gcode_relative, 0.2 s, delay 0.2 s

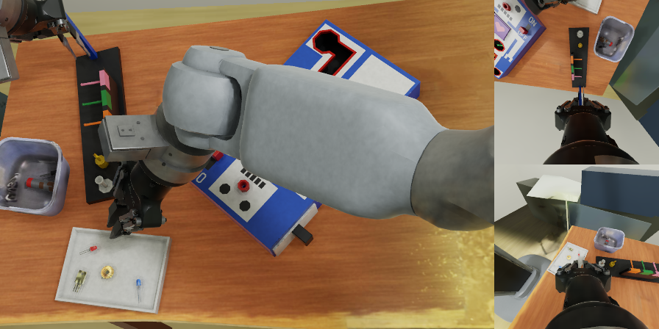R 379 155 45, -24 62 -75, 93 37 0, 14. L 625 233 131, 40 10 -91, -24 97 0, 16. Camera 152 -199 850, 36 21 -91, 8 -98 -19

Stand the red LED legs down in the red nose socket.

T1 G91 G1 X-6.2 Y12.7 Z-6.7 A0.0 B0.0 C0.0 S15.3
